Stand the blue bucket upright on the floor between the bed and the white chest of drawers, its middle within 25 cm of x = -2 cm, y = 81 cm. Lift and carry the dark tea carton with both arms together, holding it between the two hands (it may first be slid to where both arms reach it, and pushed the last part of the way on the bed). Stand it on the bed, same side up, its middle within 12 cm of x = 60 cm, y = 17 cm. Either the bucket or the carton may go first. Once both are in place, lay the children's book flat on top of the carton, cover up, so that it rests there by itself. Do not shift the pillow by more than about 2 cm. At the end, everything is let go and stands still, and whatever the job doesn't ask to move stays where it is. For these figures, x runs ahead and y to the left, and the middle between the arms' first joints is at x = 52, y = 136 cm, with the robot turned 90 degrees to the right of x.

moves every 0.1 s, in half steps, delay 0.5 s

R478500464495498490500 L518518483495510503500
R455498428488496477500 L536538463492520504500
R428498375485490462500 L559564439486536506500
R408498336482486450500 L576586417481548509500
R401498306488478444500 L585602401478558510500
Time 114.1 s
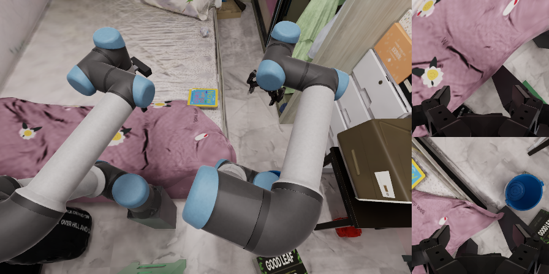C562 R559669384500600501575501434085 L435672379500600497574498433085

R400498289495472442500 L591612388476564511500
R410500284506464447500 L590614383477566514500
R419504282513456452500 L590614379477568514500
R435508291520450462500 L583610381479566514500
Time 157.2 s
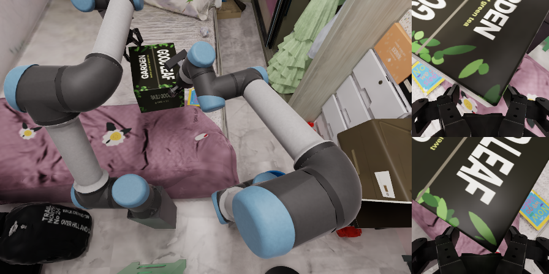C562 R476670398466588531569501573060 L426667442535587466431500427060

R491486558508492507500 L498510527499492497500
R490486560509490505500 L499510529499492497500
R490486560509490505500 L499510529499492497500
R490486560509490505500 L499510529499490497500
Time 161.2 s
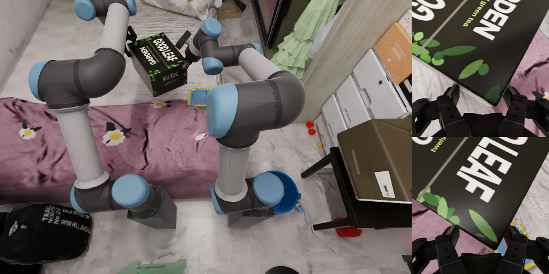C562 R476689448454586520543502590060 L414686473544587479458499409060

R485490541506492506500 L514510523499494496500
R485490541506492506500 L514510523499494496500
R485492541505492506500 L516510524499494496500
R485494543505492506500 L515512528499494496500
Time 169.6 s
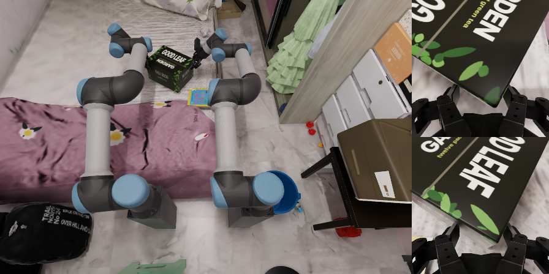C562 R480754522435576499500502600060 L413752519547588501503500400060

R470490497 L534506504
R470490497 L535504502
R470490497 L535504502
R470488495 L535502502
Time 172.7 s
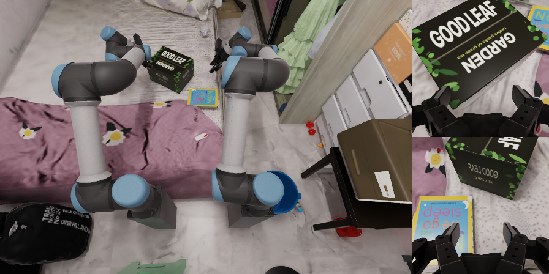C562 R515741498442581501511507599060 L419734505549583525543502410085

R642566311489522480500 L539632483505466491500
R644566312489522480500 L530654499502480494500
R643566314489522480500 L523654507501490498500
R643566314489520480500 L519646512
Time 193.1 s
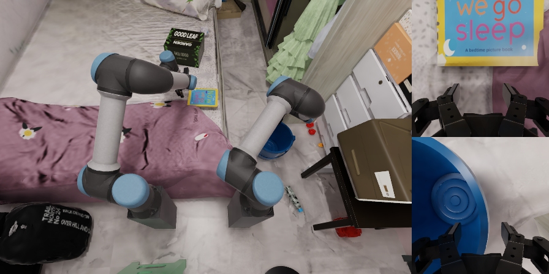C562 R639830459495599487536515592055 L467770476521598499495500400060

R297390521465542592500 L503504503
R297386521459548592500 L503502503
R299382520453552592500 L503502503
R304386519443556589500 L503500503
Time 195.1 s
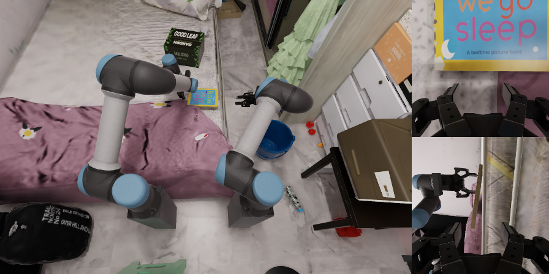C562 R555779468400500495500600501055 L469775477521598499495500400060

hold
L500502500
L500504500
L500506500
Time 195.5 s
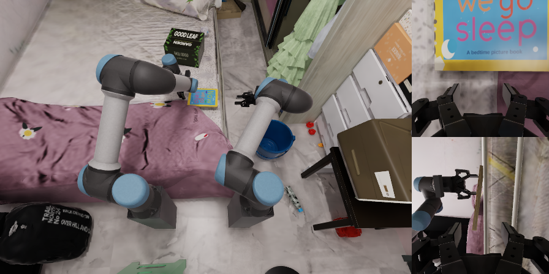C562 R554778468400499495499600499055 L469775477521598499495500400060

L500508500
L500510500
L500510500
L500510500
L500510500
L500512500
L500512500
L500512500
L500512500
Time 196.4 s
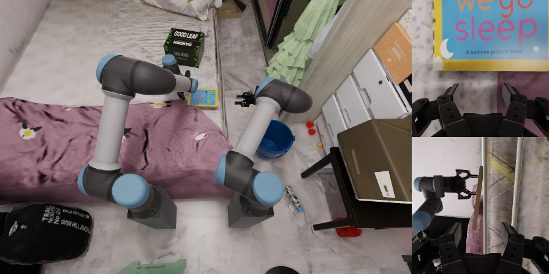C562 R554778468400500495500600500055 L469776477521598499495500400060

L499512502
L499512502
L499510502
L501510503
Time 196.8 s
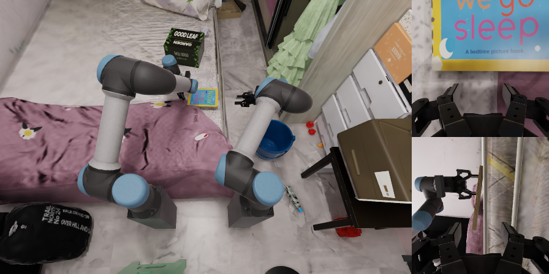C562 R554778468400500495500600500055 L469777477521598499495500400060

L501510503
L501510503
L500500500
L500500500
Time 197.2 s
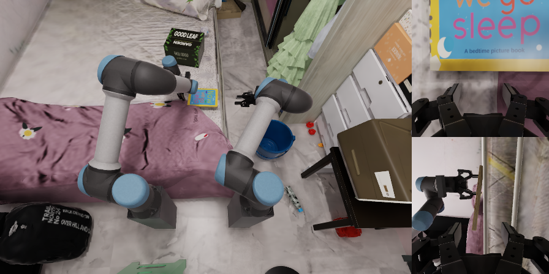C562 R554778468400500495500600500055 L469778477521598499495500400060

hold
hold
L515500500
L530498499
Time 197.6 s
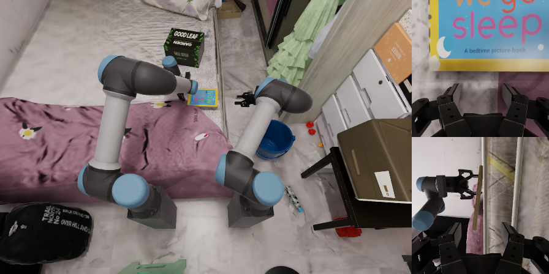C562 R554778468400499495499600500055 L469779477521598499495500400060

L549498498
L568498498
L580498498
L589500498
L591502497
L589502498
L578502499
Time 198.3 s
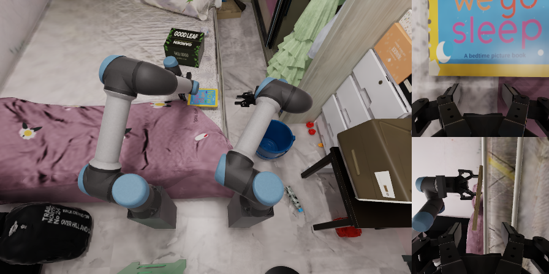C562 R554778468400499495499600500055 L471779477521598499496500400060

L570502498
L548500500
L534502500
L520502502
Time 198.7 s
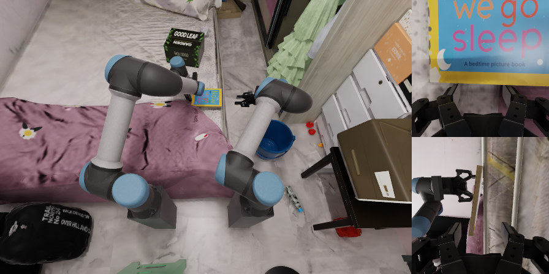C562 R554778468400499495499600500055 L481779476521598499496500400060

L512502502
L508502502
L504502501
hold
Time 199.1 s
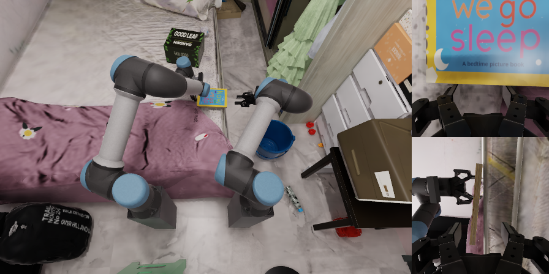C562 R554778468400499495499600500055 L489779476521598499496500400060

hold
hold
hold
hold
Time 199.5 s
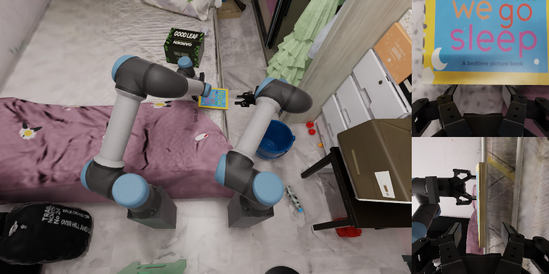C562 R554778468400499495499600500055 L490779476521598499495500400060

R475500501500502500500 L482468497
R449502501 L464438495
R422502503500504500500 L438400470
R401504503500506500500 L413372448
R399504502 L394360415
R405502502 L384356387
R420502501 L377358368
R433500500 L375360355
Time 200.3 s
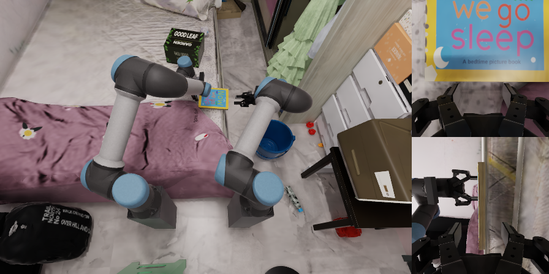C562 R552778468400500496500600500055 L489777476521598499495500400060

R452500500 L403394386
R468500501 L433428419
R481502500 L458458452
R488502498 L477478474
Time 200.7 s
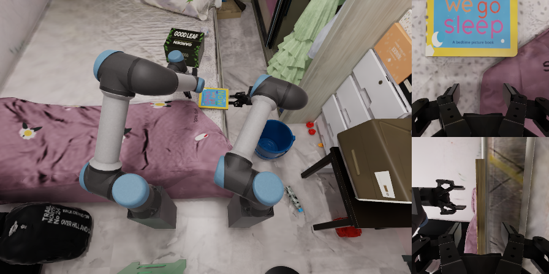C562 R541778469400500498500600500055 L478761468521598499495500400060

R492502498 L486488485
R494502498 L492492491
R494502498 L494494494
R496500499 L497496497
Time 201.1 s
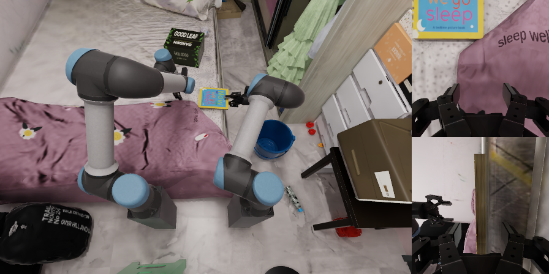C562 R535778469400500499500600500055 L467748454521598499495500400060

hold
hold
hold
hold
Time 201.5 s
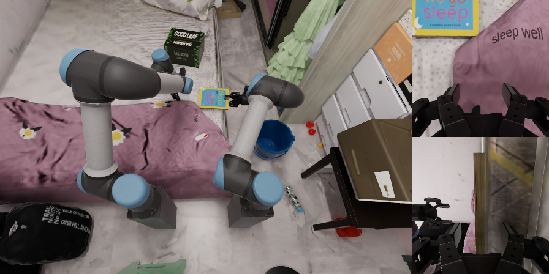C562 R534779469400500499500600500055 L465746452521598499495500400060

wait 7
R502500501500500500460 L471470464
R502500501500500500460 L443438428
R502500501500500500460 L413406394
L394386369
R502500501500500500460 L383374355
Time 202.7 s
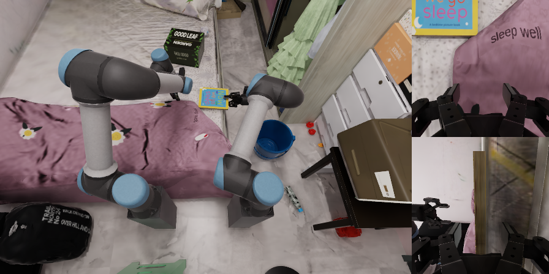C562 R534779469400500498500600500055 L464745451521598499495500400060

R500500500500500500474 L379370350
R500500500500500500485 L387378358
R500502500500500500485 L394388367
R500502500500500500488 L424420401
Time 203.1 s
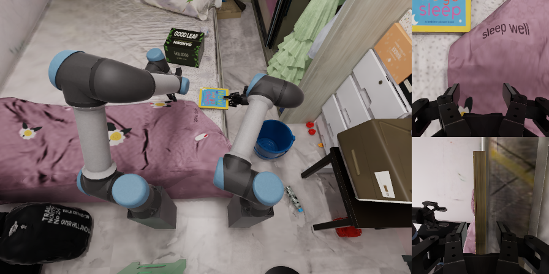C562 R534779469400500498500600500033 L459740445521598499495500400060

R500502500500500500488 L450448432
R500502500500500500488 L471470460
L484486476
L493494487
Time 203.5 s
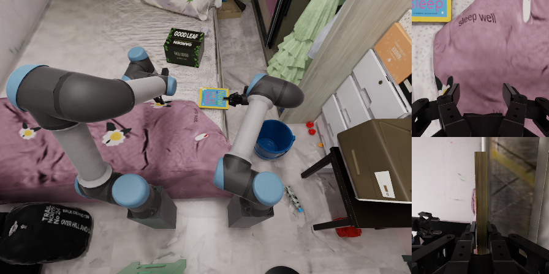C562 R534778469400500498500600500012 L445725429521598499495500400060

hold
L503504503
L505504506
L504504508
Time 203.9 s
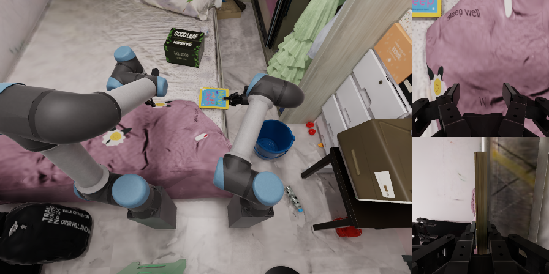C562 R534778469400500498500600500012 L438717419521598499495500400060

L504504508
L504504508
L504502508
L503500505
